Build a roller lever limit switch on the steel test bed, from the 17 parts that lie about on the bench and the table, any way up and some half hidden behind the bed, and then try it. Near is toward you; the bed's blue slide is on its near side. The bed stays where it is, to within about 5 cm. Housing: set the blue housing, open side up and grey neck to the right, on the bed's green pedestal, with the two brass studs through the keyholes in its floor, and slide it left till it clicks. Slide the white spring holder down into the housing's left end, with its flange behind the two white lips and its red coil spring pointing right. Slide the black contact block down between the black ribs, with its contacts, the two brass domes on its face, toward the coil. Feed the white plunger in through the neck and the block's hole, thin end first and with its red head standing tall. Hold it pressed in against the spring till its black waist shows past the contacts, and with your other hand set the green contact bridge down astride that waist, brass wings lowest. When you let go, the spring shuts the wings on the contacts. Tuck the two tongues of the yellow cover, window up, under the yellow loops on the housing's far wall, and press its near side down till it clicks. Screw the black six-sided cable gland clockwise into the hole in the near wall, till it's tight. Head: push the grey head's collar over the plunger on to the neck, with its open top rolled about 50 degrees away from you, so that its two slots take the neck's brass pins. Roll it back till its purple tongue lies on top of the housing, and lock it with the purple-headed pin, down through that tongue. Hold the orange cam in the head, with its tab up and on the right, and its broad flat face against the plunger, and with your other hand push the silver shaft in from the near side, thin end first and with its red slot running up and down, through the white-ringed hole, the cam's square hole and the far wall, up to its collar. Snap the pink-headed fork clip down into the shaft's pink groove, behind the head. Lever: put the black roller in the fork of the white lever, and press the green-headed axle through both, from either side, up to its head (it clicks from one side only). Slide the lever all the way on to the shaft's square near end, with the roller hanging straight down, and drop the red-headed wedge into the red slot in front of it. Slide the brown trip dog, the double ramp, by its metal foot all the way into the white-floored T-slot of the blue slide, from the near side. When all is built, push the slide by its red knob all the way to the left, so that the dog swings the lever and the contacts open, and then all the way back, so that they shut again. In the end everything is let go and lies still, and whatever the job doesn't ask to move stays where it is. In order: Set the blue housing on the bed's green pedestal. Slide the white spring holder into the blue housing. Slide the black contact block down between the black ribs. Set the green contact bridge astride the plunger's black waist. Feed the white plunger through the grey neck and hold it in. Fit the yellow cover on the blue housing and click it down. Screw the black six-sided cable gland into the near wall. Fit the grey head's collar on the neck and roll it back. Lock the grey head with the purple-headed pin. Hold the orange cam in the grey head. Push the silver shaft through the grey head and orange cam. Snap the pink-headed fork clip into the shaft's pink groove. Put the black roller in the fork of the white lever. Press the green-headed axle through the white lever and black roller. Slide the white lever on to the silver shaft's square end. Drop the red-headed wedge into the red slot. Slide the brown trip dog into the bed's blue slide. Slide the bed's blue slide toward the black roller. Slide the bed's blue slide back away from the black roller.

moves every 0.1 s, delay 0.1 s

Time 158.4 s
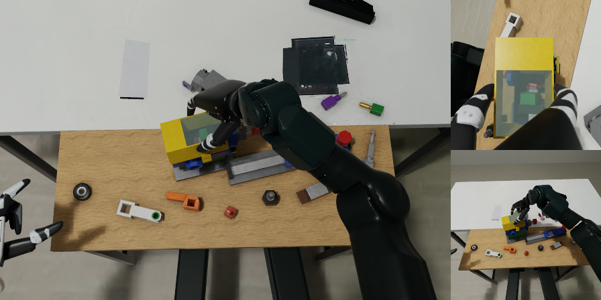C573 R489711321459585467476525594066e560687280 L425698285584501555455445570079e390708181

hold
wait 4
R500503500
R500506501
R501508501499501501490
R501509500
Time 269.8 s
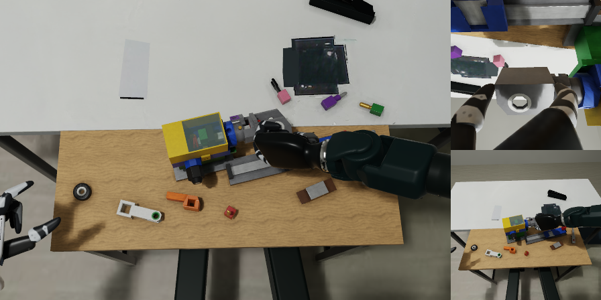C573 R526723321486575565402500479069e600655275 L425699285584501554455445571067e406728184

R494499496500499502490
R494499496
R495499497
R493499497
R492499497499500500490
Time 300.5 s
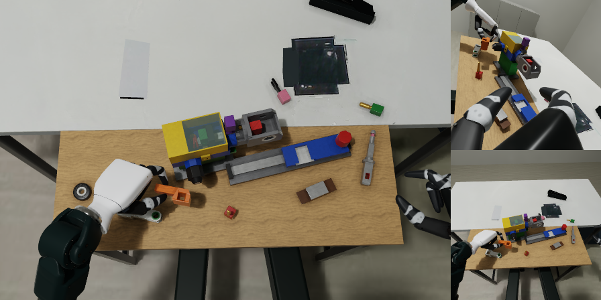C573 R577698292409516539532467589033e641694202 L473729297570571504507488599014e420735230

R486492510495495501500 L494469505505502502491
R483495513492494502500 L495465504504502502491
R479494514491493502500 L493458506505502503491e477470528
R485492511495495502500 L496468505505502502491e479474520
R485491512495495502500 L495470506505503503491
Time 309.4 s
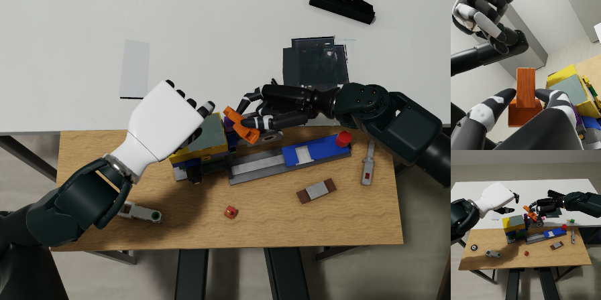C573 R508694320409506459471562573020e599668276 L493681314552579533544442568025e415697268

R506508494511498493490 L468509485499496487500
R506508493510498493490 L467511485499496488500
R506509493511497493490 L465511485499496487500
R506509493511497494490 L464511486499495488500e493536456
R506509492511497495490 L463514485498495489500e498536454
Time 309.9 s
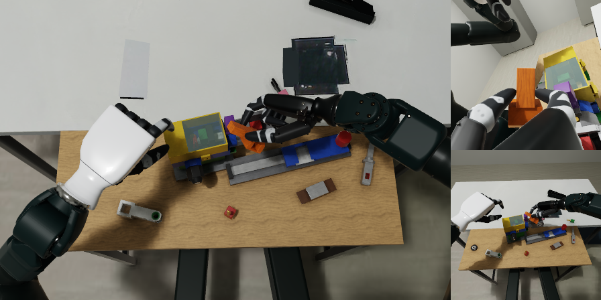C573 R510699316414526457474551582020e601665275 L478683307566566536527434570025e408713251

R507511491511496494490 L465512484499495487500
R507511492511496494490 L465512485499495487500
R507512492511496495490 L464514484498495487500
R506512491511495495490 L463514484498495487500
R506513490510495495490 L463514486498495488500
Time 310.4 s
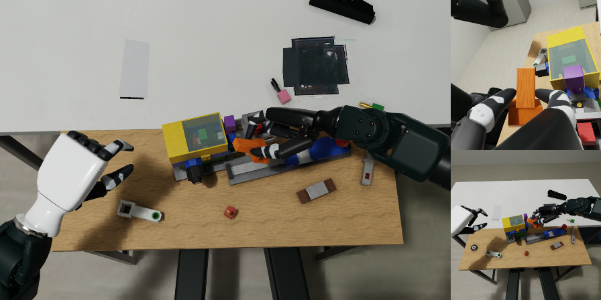C573 R513706311421543456472538588020e604664273 L463687300577550540509431572025e406725230

R507514490510495496490 L464514486498495488500
R507514490511494496490 L463514486499494487500
R507514491510494496490 L465514486499495487500
R507516490509494496490 L466514486498495487500
R507517489510493496490 L464514485498495486500
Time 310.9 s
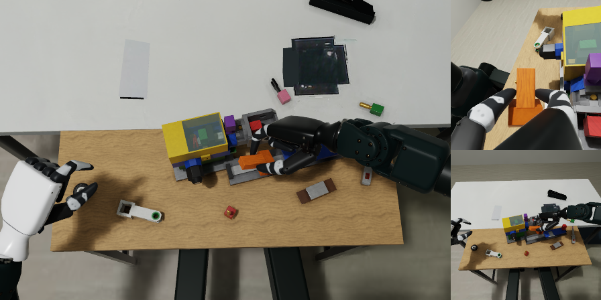C573 R516713306430557457465525590020e606664272 L447691293583533544489431572025e407731209

R506516489509493496490 L468512487498495488500
R506517489509492497490 L468514487498494487500
R507519488511491497490 L467512485499495485500e506501467
R506516490508494498490 L473511489499495488500e503498473
R506517489508492497490 L477511491498495487500
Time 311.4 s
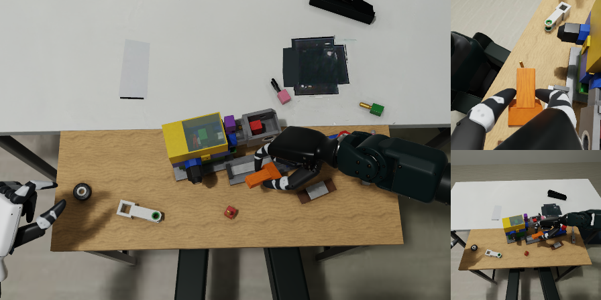C573 R519721301440569459454513588020e608665271 L434695288586515548471436572025e411733196

R508522487511489496490 L479509490499495484500
R508525485511487497490e504515497 L485506493500496489500
R507527484510486497490e503517497 L493505497499498496500
R507530485509486497490 L498500499
R506528487509487498490 L499498499
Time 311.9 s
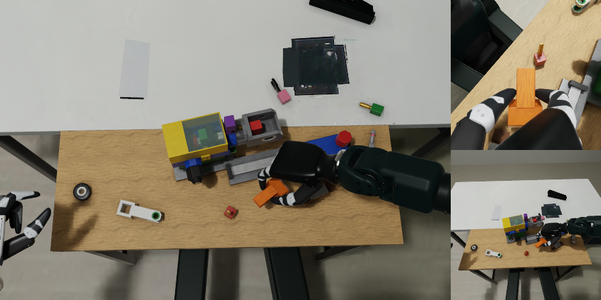C573 R523733294456581463436500577020e609670270 L425699285584502554456445571025e414735189

R502518492505492500490 L500498499
R500515495503494500490 L500497499
R500515498504494499490 L499498499
R499515498503495500490
R498512497502496500490
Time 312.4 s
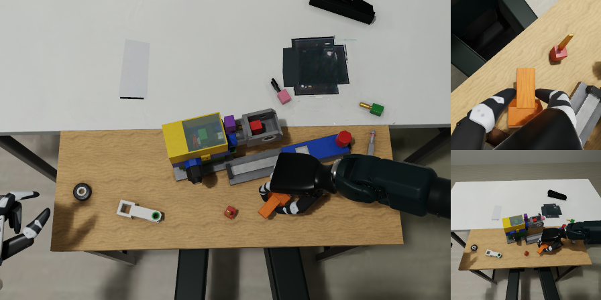C573 R525742291463586465425495566020e608674270 L425699285584502554456445571025e414734189

R498508498501497500490
R498506499
R498507501
R499508500
R499509499
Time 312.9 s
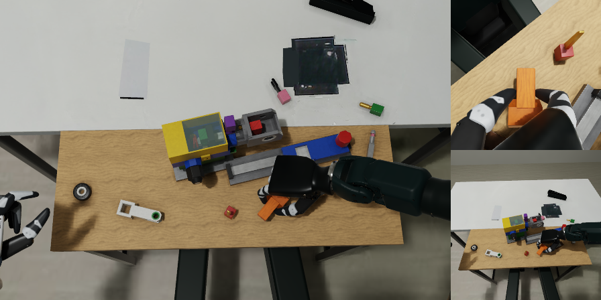C573 R525745291465587465423495564020e606676271 L425698285584501554456445571025e414734189

R498508499
R498506499
R498503499
hold
hold
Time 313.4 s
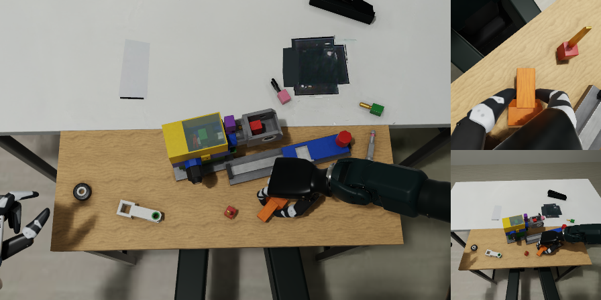C573 R525748290465587465423495564020e606678271 L425698285584501554456445571025e414734189

hold
hold
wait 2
R500501500
R500503499
R500504499501500501490
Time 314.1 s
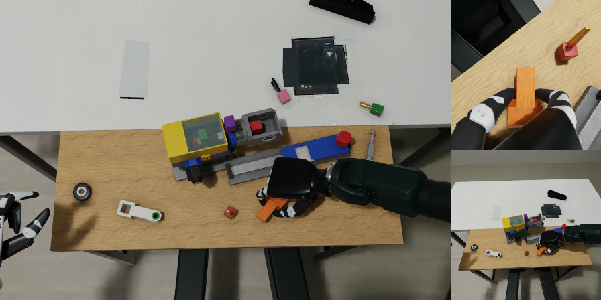C573 R524748290464587465423494564020e606679271 L425698285584501554456445571025e414734189

R500504499
R500505498
R500505499
R500503499
hold
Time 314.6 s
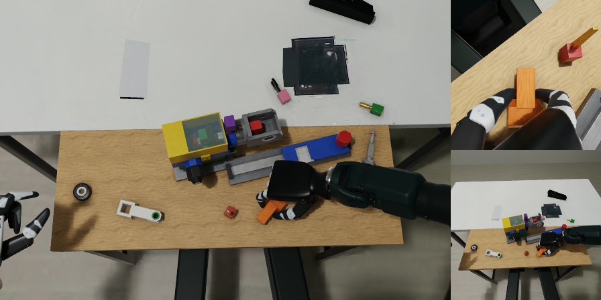C573 R524750289464586465423493563020e606680271 L425698285584501554456445571025e414734189

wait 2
R500501501500501500523
R500501501500501500523
R500500501500501500516
R500500500500500501505
hold
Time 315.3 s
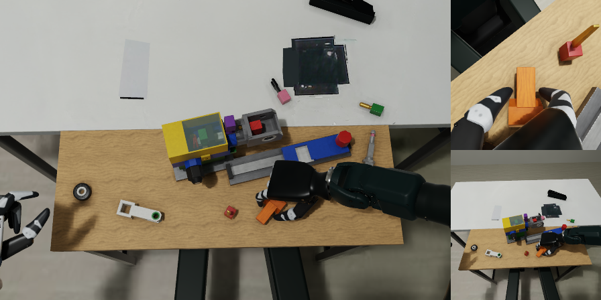C573 R524750290463587466424493564031e606680271 L425698285584501554456445571025e414734189

hold
hold
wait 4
R504490504501500499500
R509480508
R518477513508497496496
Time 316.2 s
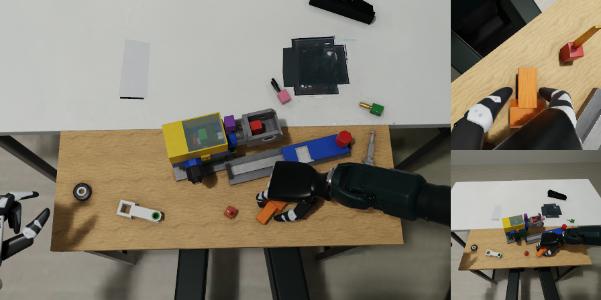C573 R525750289463586465423493564031e607679270 L425698285584501554456445571025e414734189

R525476518514495493500
R531480519517494492500
R534483519517494492500
R536487519516495492500
R536488518516495492500
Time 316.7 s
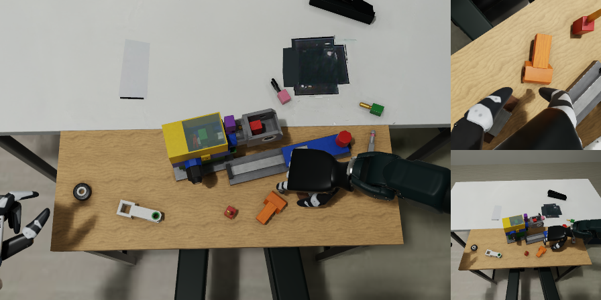C573 R537742296477596483416489553031e612669268 L425698285584501554456445571025e414734189

R536490518516495492500
R536491517516495493500
R537493517516495493500
R538495517516495492500
R537496517516495492500
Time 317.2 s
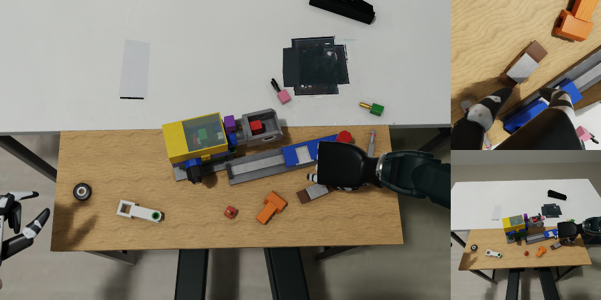C573 R554740304491599509408488538031e619662263 L425698285584501554456445571025e414734189

R536497518516495493500
R536499518516495493500
R536501517516496493500
R534503516515496493500
R531506514513496494500
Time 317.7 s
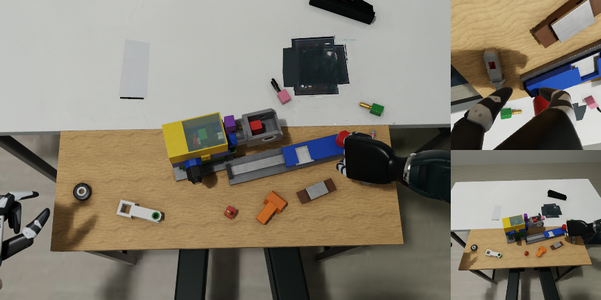C573 R570739312502593538403492524031e624660257 L425698285584501554456445571025e414734189

R521505510509498496500
R516507508507499496500
R513507508508498496500
R511508508507498497500
R509507505505498498500
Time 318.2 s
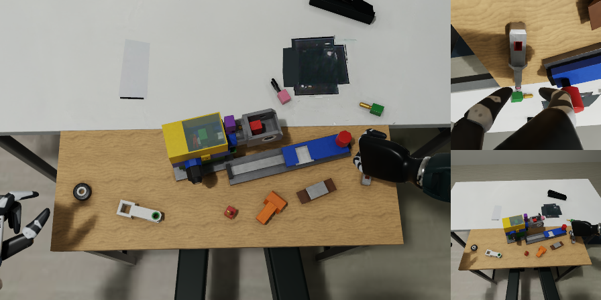C573 R579741318507585553402497517031e627662255 L425698285584501554456445571025e414734189

R506505503503499498500
R503505503
R501506505502499499500
R500507505
R500508504502499500500
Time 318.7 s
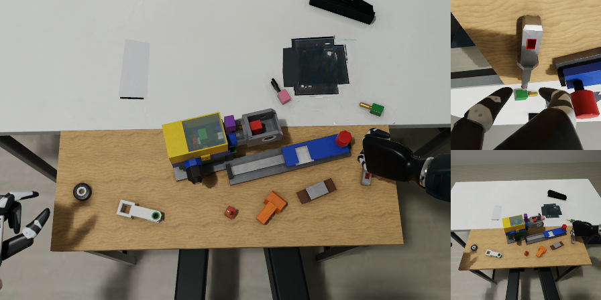C573 R582744320508582557401499515031e626664255 L425698285584501554456445571025e414734189

R500507504
R500505502
R499502501
hold
hold
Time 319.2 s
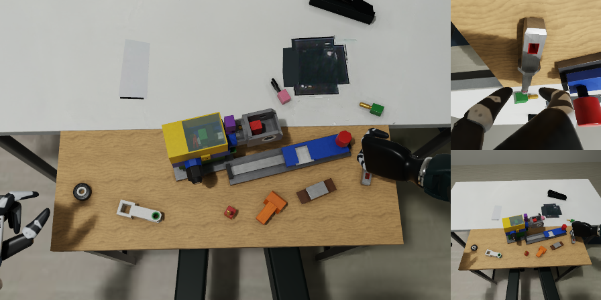C573 R582746321508581558401499515031e626666256 L425698285584501554456445571025e414734189

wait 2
R499506503501500499500
R499510506
R499511505
R499510504
R499509504
R499508504
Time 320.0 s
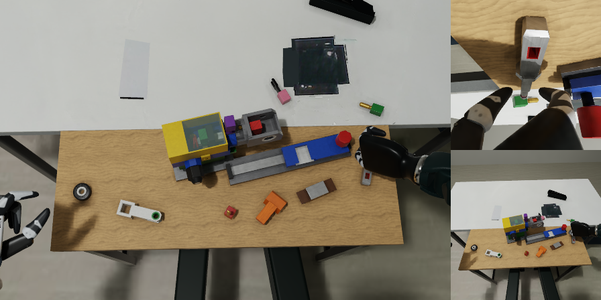C573 R583749324509580559401500515031e624668258 L425698285584501554456445571025e414734189

R499507505
R498505503
R499505502
R499505503
R500503502500500500469
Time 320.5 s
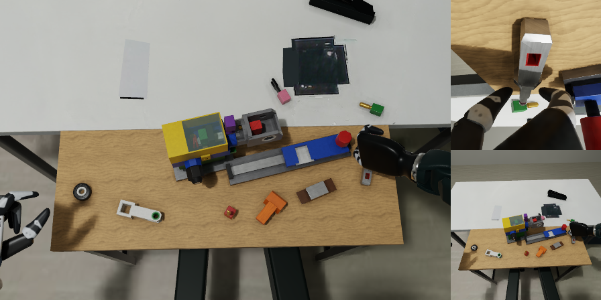C573 R583752325509580559401500514031e622670259 L425698285584501554456445571025e414734189

R499501501500500501469
R499500500500500501495
R500501500500500500495
R500500500499501500495
hold
